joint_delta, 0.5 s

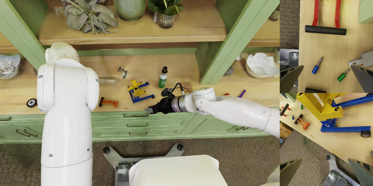R joints -11 -29 -14 -110 113 27 -5, 413 -25 63, 25 66 -71, 49 -72 -49, 87. L joints -25 -92 119 -65 79 20 50, 520 360 80, 4 12 -99, 100 5 5, 86. Camera 85 53 809, 50 -2 -87, -5 -100 0

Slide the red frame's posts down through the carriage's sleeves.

L551466551522551453475501
